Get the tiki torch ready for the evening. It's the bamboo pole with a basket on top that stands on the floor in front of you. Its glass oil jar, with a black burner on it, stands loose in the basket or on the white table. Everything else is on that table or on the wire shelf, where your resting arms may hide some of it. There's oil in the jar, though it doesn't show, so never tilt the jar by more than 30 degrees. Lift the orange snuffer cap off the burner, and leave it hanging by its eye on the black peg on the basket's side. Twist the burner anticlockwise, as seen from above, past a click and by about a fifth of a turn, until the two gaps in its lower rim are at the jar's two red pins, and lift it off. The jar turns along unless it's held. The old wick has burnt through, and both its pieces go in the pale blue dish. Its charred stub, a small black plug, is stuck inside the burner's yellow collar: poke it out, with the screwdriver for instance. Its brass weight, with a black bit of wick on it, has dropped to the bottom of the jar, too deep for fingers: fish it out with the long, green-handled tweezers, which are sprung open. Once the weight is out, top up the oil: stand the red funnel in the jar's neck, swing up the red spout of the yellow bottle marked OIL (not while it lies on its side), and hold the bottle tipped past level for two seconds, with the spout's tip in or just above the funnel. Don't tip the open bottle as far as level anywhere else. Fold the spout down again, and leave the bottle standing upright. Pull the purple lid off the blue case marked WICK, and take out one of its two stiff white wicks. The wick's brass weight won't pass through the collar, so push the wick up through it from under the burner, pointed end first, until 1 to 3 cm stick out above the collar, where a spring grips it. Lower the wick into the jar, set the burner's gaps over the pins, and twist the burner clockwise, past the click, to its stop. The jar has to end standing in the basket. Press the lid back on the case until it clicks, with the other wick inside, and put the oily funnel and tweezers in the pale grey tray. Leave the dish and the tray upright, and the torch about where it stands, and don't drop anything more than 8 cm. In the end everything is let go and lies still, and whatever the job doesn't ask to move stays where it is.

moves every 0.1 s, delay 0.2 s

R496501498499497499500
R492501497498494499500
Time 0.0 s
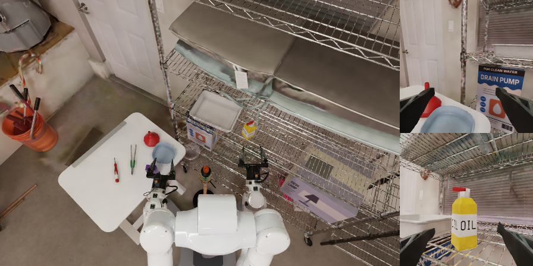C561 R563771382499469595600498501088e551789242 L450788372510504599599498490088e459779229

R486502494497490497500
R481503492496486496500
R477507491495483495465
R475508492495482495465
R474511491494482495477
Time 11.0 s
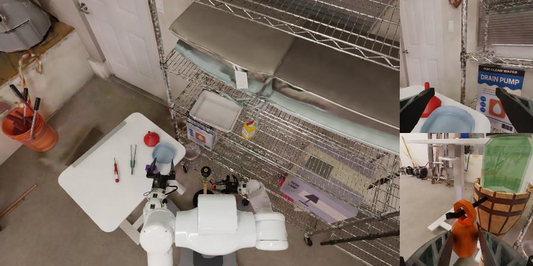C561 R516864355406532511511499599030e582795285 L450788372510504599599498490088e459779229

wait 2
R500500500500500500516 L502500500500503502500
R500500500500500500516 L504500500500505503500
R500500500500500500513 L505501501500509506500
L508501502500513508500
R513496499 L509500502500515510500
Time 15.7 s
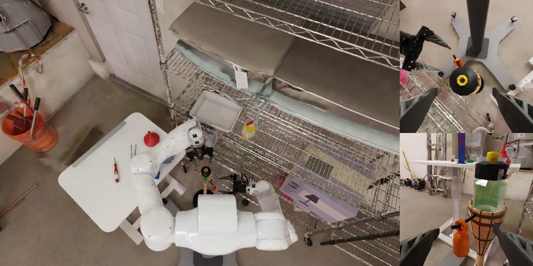C561 R524850355403519515515497599080e592792281 L502816374516592463402511484079e436743342

R494489514500504503500 L504504501501506504500
R495491512500503503500 L502503501501505503500
R496493510500503502500 L502503501500504503500
R497496507 L502502501500503502500e511484505
R498498505499502501500 L502501501500502501500e510481505
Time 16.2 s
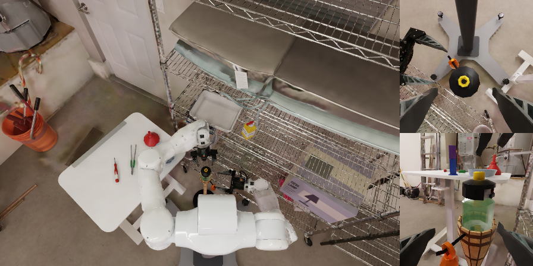C561 R521844361403513521521498598087e591792281 L504818374506593463400504495079e444739346

R498499506 L499500503501503503500
R498499508500503501500 L501502501501503502500
R499499508500503501500 L502502500500503502500
R499500506499503501500 L501502500e511485503
R500501504 Le508485503
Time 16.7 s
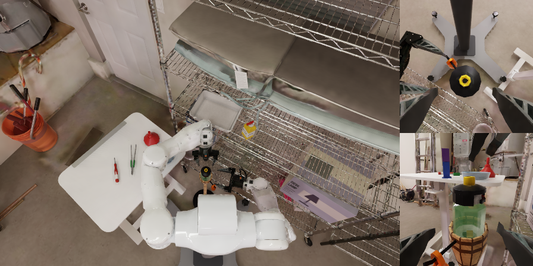C561 R520842364404512525525499597087e590792282 L505819375501593463400501500079e448734348

L497499502
hold
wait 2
R496501501500498500500 L500502500500498500500
R492501503500497500500 L500504498500495500500
R484501505500496499500 L499509496500490500500
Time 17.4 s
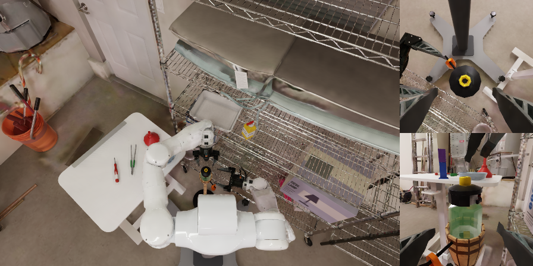C561 R520843366404511526526499596087e589793283 L505819375500593463400500501079e451731348

R480503505499495499500 L498514494500486500500e492494499
R477502505500496500500 L499518492500488500500e495495499
R479504504 L498517493500493501500
R484503501500499500500 L499514494500496501500
R489502501 L499513494
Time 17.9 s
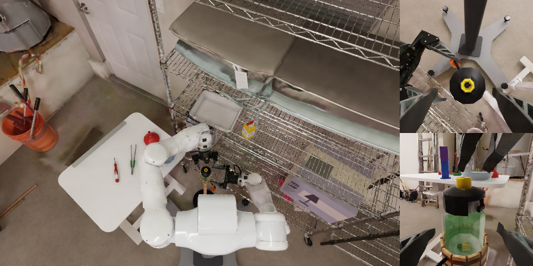C561 R511843369403512520521499598087e585794289 L506825372507593464402501482079e448730348

R490502502 L500512495
R490502501 L500511495
R493502500 L500509496
R494502500 L501508496
R494501501 L501509496
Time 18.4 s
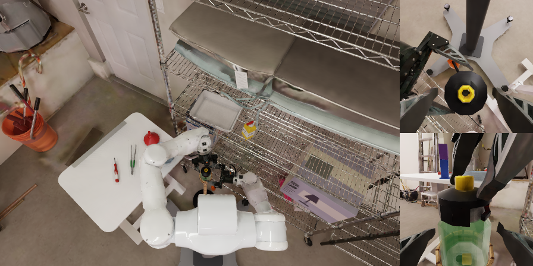C561 R506844370403511520520499598087e581794291 L506830370508593464402500480079e448732348

R493501501 L501509496
R494502500 L501508496
R496502499499499500460 L500505498500500500460
R499501499499499500460 L500502499500500500460
R500500500500500500460 L500501499500500500460
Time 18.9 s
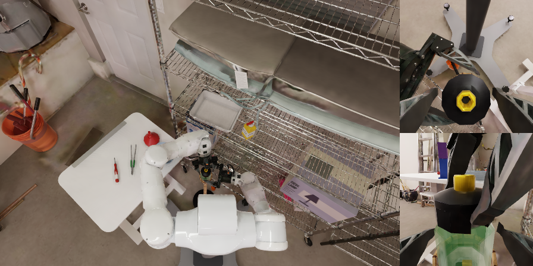C561 R503844370403511520520499598081e580795292 L506833369508593464402500480072e448734347

R500501500500500500460 L500501499500500500460
R500501499500500500460 L500501499500500500460
R500501499500500500460 L500501499500500500460
R499500500
R500500500
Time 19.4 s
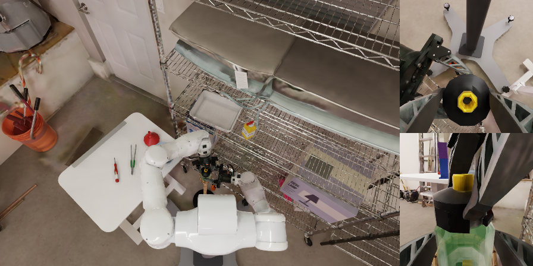C561 R503844370403511519519500598062e579795292 L506834369508593464402500480060e447734347

R500500500
hold
L500501500500497500490
L500501500500494500490
L500501499500488500490
L500501499499484500490
L500501499499482500490
L500501499500481500490
L500501499500480500490
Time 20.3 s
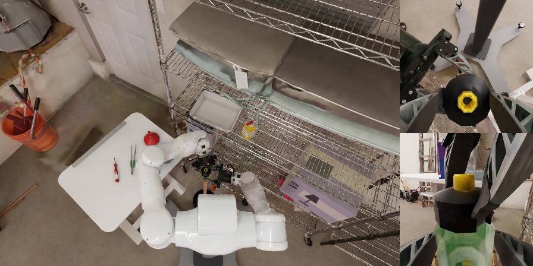C561 R503844370403511519519500598062e579795292 L506834369514593466408500461060e444734347

R500500499 L500501499500480499490
R500500499 L500501499500480499490
R500500500 L500501499499480500490
R500500500 L500501499499481500490e483509491
L500501499500481500490e482510490
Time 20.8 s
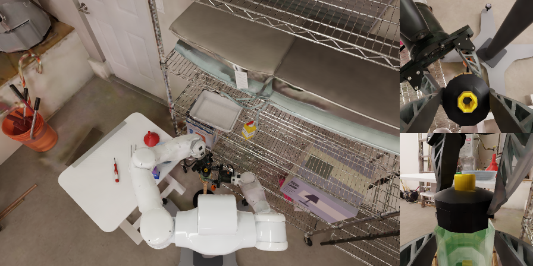C561 R503844370403511520520500598062e579795292 L507834369526593474428501431060e435734344

L500501499500480499490
L501501499500480499490
L501501499500481500490
L500501499500481500490
L500501499499481500490
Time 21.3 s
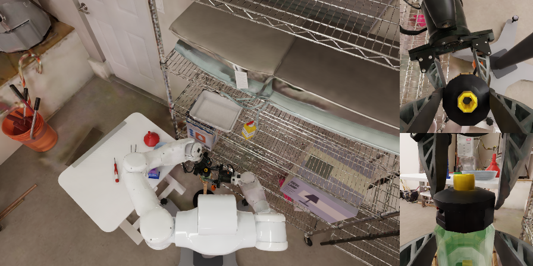C561 R503844370403511519519500598062e579795292 L507834370534593485457501410060e427737339

L500500499499481499490
L500495499500485499490
L500491499500489500490
L501484500500494500490
L501480500e493498496
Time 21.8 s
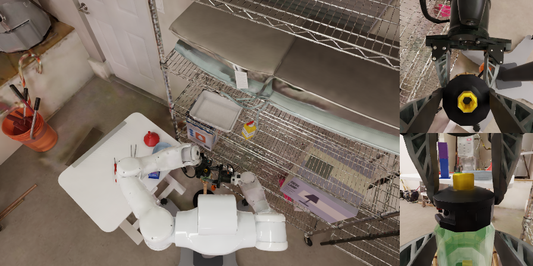C561 R502844370402511519519500598062e579795292 L507833370537593496487501401060e421740335

L501482501e495497497
L502487501
L501493500
L501495501
L501497501
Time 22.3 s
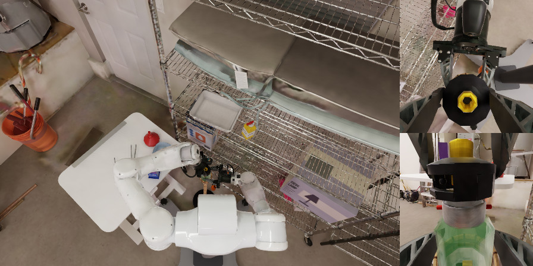C561 R502844370402511519519500598062e579795292 L507827369537593497490500400060e419739334

L501497502
L501497502
L501498501
hold
hold
hold
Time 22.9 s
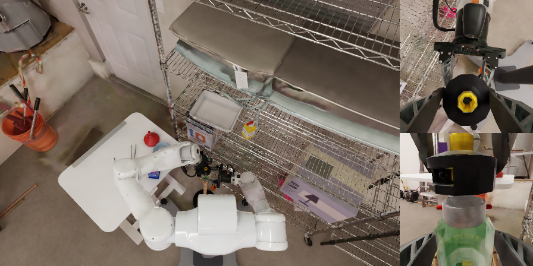C561 R502844370403511519519500598062e579795292 L507826369537593497490501400060e418738334

L494497503
L487495506
L476493512500501499490
L469492515499502499490
L474494513
L475494513500501500490
L471494513500502499490
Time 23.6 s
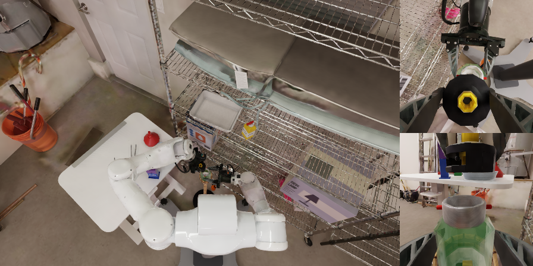C561 R502844370403511519519500598062e579795292 L499822373539592495488500401060e415735332

L466493518500501499490
L467494516
L466494517500502500490
L466495516e495502494
L466495516500502501490e496503495
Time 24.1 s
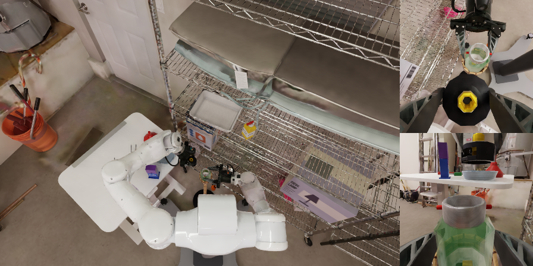C561 R502844370403511519519500598062e579795292 L484818381541591493484499401060e411732328

L467496515
L468497516499501500490
L466497516500502501490
L465498516
L467500513501501502490
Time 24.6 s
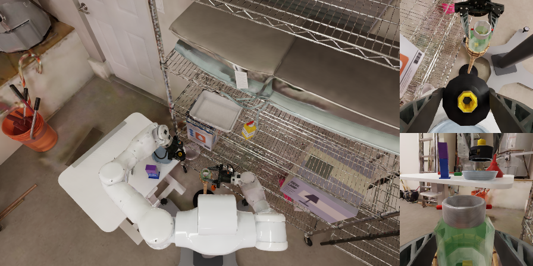C561 R502844370403511519519500598062e579795292 L470815388541591490481498402060e409732327

L479501507
L483502505500501502490
L482503505500502502490
L481503506501501503490
L485503505
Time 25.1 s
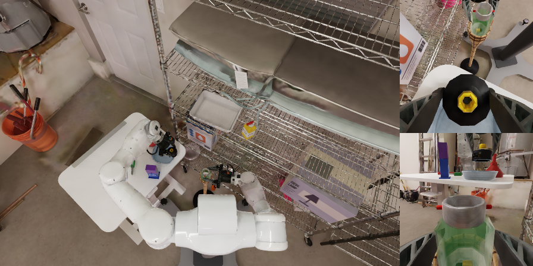C561 R502844370403511519519500598062e579795292 L456815394538592490478499403060e409731327

L487502503500501502490
L491502502
L493502501500500502490
L493503501501501502490
L492503501
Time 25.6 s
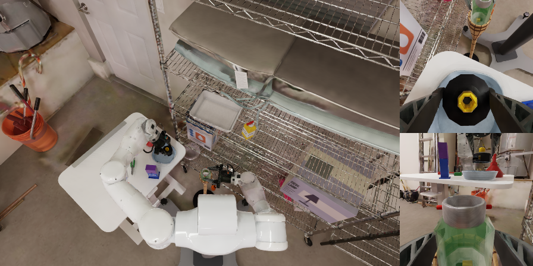C561 R502844370403511519519500598062e579795292 L450815396536593491477499403060e410731328

L491503502
L490503502500500502490
L493503500
L498502499
hold
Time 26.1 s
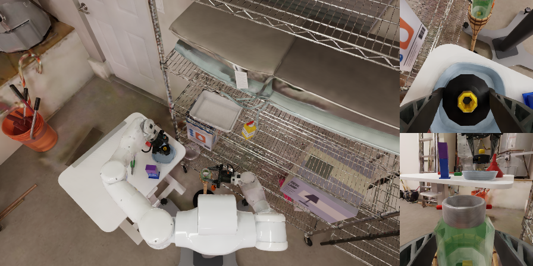C561 R502844370403511519519500598062e579795292 L447816397534594491476500403060e410731328

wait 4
R500500500500500500527 L500505500
R500500500500500500527 L501509500
R499500500500500500523 L501517500
R499500499500500500505 L501522499500499500490
R508499498 L500522499
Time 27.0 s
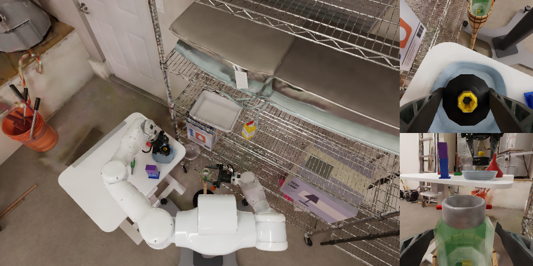C561 R503844370403511519519500598085e580794292 L447818397533594491475500403060e411732329

R516498496 L499520499
R523497496 L500514500
R521496496 L500509499
R519496496 L500505500
R514496497 L499504499
